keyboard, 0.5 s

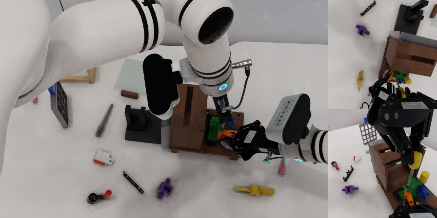R 148 714 294, -61 70 37, 52 0 86, 9. L 118 604 304, 26 96 8, -14 -5 99, 14. Camera 776, 0 89 46, 100 0 0

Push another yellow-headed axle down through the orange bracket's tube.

R> x9 L> f11 x14
